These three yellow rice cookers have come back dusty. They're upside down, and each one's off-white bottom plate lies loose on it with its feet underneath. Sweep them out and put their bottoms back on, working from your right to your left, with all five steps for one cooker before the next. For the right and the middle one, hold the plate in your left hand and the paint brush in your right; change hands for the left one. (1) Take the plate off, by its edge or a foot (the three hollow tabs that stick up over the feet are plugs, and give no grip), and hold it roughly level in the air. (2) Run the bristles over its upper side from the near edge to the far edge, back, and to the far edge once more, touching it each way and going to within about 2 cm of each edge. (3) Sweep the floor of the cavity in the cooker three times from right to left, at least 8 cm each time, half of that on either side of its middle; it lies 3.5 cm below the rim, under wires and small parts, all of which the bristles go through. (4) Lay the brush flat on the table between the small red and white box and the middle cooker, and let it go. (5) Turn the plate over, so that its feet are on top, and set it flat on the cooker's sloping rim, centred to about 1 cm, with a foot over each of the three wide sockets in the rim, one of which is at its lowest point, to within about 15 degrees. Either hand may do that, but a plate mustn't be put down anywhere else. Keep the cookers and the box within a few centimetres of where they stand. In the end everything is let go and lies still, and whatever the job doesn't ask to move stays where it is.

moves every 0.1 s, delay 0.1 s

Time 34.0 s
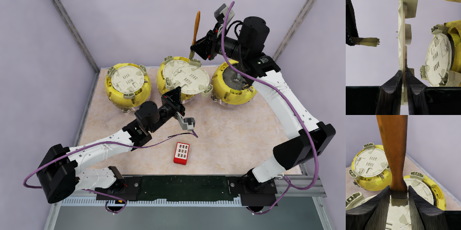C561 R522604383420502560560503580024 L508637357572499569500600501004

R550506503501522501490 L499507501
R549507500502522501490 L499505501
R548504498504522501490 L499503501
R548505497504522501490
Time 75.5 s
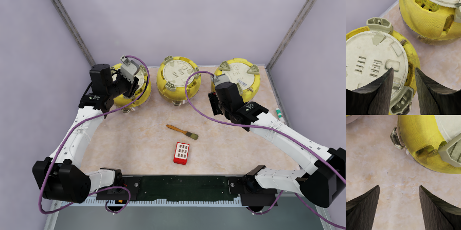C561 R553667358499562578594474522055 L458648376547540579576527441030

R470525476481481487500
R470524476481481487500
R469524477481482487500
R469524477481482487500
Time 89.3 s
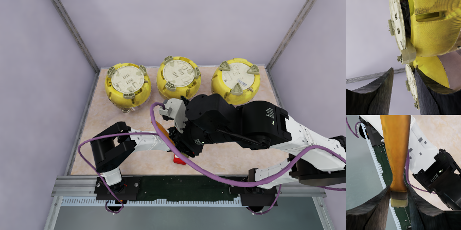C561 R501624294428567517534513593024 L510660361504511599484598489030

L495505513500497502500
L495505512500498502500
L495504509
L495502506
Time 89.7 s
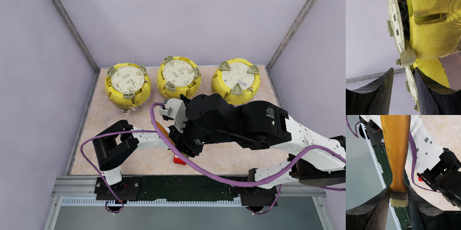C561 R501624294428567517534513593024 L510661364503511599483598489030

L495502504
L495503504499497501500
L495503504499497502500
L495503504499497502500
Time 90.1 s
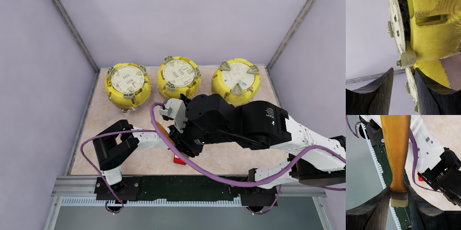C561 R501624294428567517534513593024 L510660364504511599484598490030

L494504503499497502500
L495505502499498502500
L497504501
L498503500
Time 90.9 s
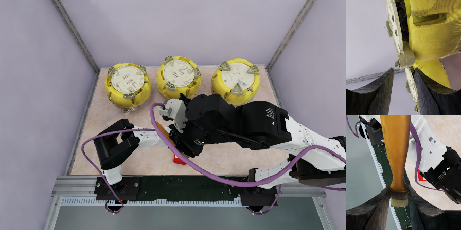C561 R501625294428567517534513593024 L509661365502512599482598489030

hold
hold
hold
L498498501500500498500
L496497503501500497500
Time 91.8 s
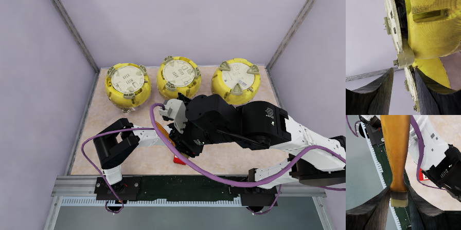C561 R501625294428567517534513593024 L507662367499512599483598488030

L503497505501502498500
L505498507500502498500
L507499508500503498500
L508499508500503498500
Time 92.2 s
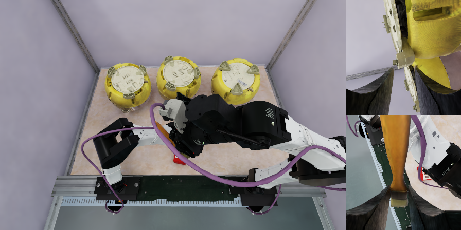C561 R501625294428567517534513593024 L506661368498512599484598488030

L507501506
L506501504
L506500503
L505500503
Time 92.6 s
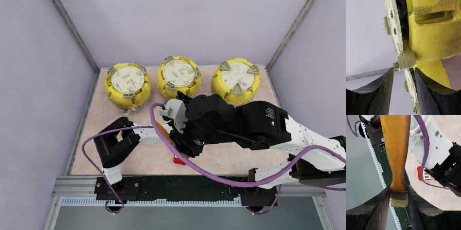C561 R501625294428567517534513593024 L507661369499512599484598488030

L505500503
L505500502
L504500504
L502499506
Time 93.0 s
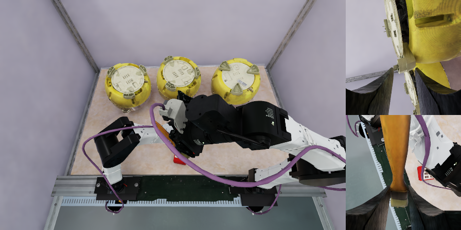C561 R501625294428567517534513593024 L508662370501512599485598488030

L501499507
L500499509
L500499509
L501499508
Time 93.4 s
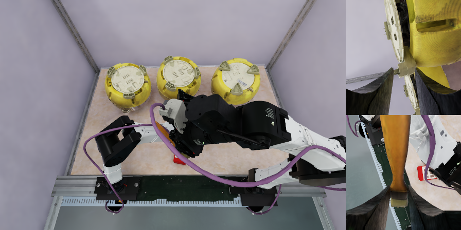C561 R501625294428567517534513593024 L508661372501512599485598488030

L500499508
L501498508
L501498507
L501498508
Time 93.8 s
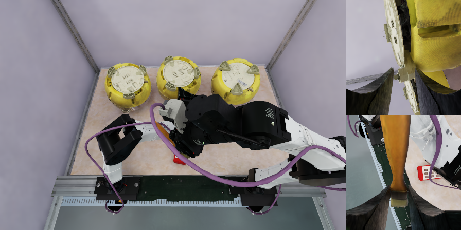C561 R501625294428567517534513593024 L508661375501512599486598488030

L501499508
L501499508
L500499508
L500499508
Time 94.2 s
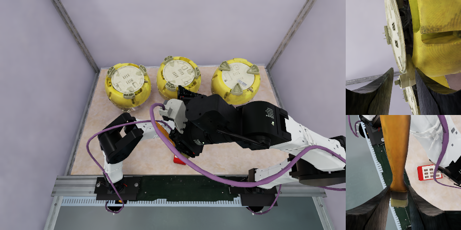C561 R501625294428567517534513593024 L508661377501512599487598488030

L500499507
L501499508
L501499508500500503500
L501499508500500503500
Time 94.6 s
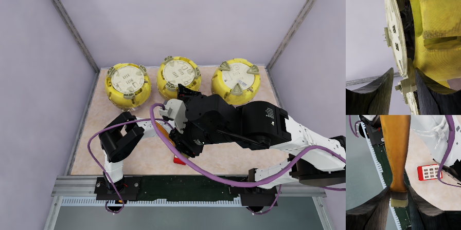C561 R501625294428567517534513593024 L508661380501512599488599488030

L501499508500500503500
L500500508499501503500
L500500507499501503500
L500500508499501504500
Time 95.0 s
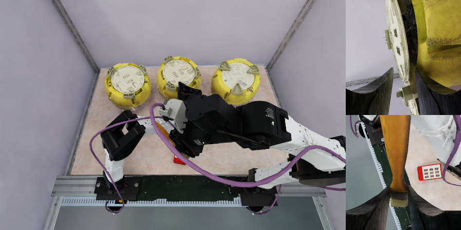C561 R501625294428567517534513593024 L509661382501512599488599489030

L501500508500500503500
L501501508500500504500
L501501505499500503500
L500500502500501503500
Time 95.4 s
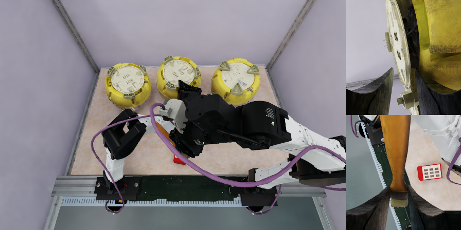C561 R501625294428567517534513593024 L509661385500512599487599488030

hold
hold
hold
hold
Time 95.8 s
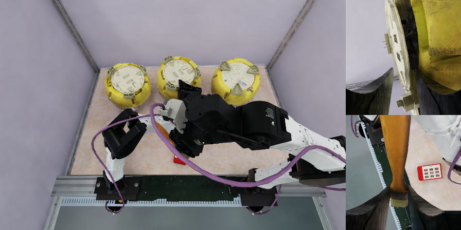C561 R501625294428567517534513593024 L509661385501512599487598488030

hold
L499499499500500501470
L499499499500500501470
L499500499500500500481
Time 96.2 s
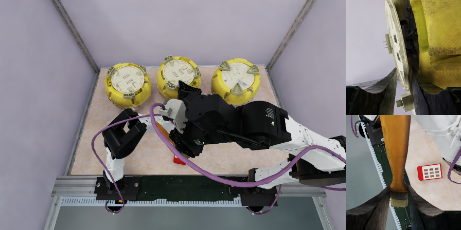C561 R501625294428567517534513593024 L509661386501512599485598489013

L499503499499500501493
L499503499499500501493
L499503499498500501493
L499496498502500501493
L499489498506501501493
L499481497510501500493
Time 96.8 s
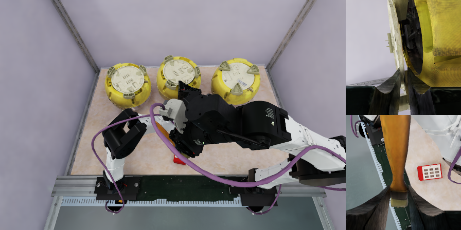C561 R501625294428567517534513593024 L509660386501510599485598490007

L499475497513501500493
L499470497515501499494
L499469497516501499495
L500468497516501499500
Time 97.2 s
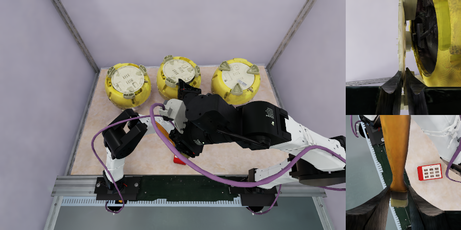C561 R501625294428567517534513593024 L509655385503501600483599499004

L501464498518502497500
L490465492513507497500
L478467487507512498497
L475470485504512499497
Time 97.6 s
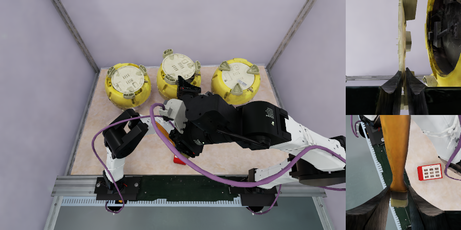C561 R501625294428567517534513593024 L508651384506492600482598509004

L471458481504514495497
L472458478503517492497
L471472475499519494497
L471481474497519495497
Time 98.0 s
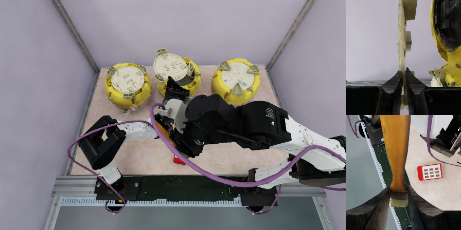C561 R501625294428567517534513593024 L496645379517493598482598510004

L473486473497520495497
L474491471496521496497
L486493479498516497497
L488493478498516496497
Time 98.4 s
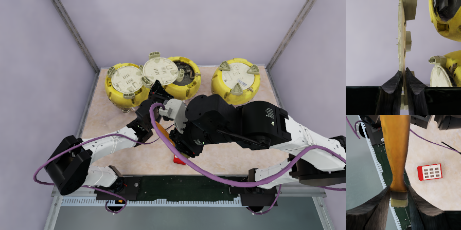C561 R501625294428567517534513593024 L483642371531498595486599507004

L488495475498517496497
L478499469496519497497
L483492476499514496497
R492497507502500502490 L488488474500515495497
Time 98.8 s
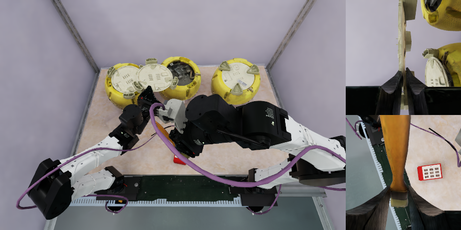C561 R501625294428567517534513593024 L475643364542502591488599504004

R483494514504501505490 L491495472499517496497
R475492520505501507490 L483501466497519497497
R476492518505501506490 L486496474499514497497
R469491525507502508490 L492492471500515497497
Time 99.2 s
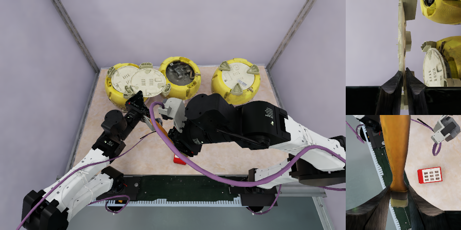C561 R499624295426565518534513593024 L466642356551502586491600503004

R464488530508502510490 L496497469499517497497
R458482536510503513490 L490501464497517498497
R464483531509502511490 L490498471499513497497
R462481531510502512490 L498497470499514497497
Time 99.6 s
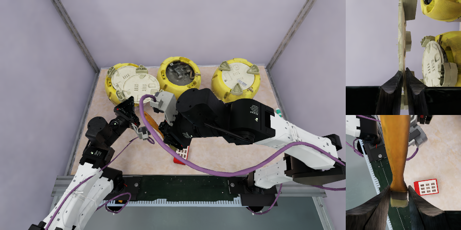C561 R492623301423560522535511593024 L459640348558501582494600503004

R461477532510502514490 L503502470498515497497
R457473538511503516490 L499507467496515498497
R464476533510503514490 L499504474497511498497
R463478533510502514490 L505502475498512498497
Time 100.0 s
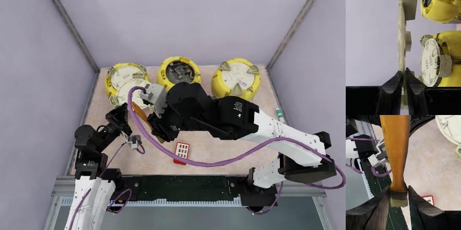C561 R482621308419552526536509593024 L454640340563499578497600503004

R462478534511502515490 L510505478496513498497
R457477539512503516490 L506506477496511498497
R464482533510502513490 L503503482498508498497
R466485532510502512490 L507502488498508498497
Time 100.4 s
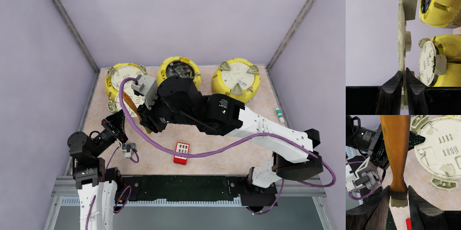C561 R473619315415542531537507593024 L453641334567500574499600501004

R471485530511502512490 L510501493498507499497
R473484531511502512490 L508501496499505499497
R475489529510502510490 L505499498500503499497
R479496525508502507490 L504498498
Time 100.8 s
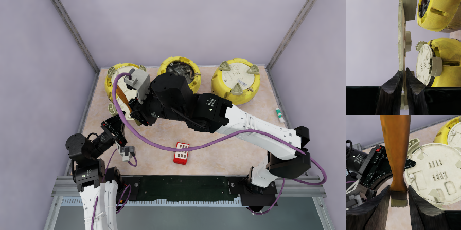C561 R466616321412532534538505592024 L454642332570500571500600499004

R482502522507501504490 L503497499
R485504519506501503490 L502497499
R486505518505501503490 L501496500
R487507518505502502490 L501497500
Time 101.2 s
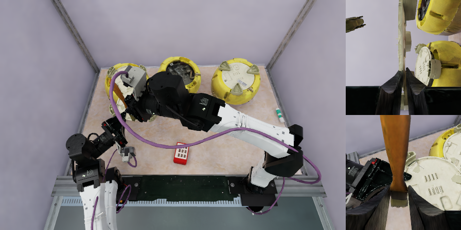C561 R463616324411527536538503592024 L455642332571500570501600499004

R487508518504502502490 L500498500
R487508518504502502490
R488508517504501501490 L498500501
R491506515504501501490
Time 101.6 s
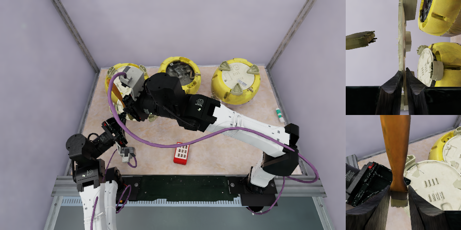C561 R460617326411526537539502592024 L456641331572499569501600500004

R493504513504501501490
R494503512504501501490
R495502512503501501490
R495502511503501500490
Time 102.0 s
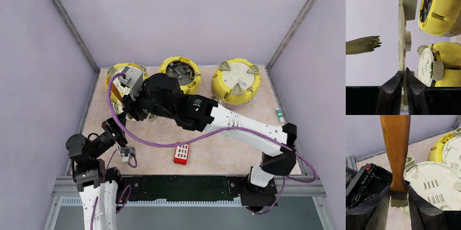C561 R459618327411525537539502592024 L456641331572499569501600500004

R496503510
R497503506
R498499502
R500495500
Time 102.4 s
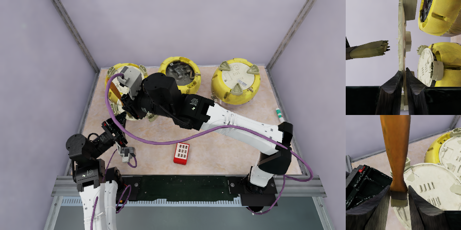C561 R458620329411525538540499592024 L456641331572499569501600500004

R500495500
R501496500
R501496499
R501496500
R501496500
R501496499
R501496500
R501496500
R501497500
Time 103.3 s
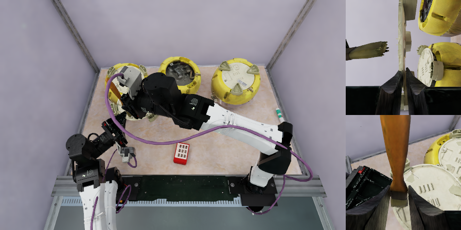C561 R458619330411524538539499592024 L456641331572499569501600500004

hold
hold
hold
R504506497502500504490
R507511495504500509490
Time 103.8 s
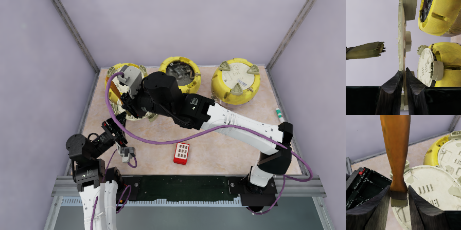C561 R458618330411523539540499592024 L456641331572499569501600500004

R511516493505500513490
R513507491507500517490
R509497493506500514490 L500495500
R504496495504500509490 L500494499
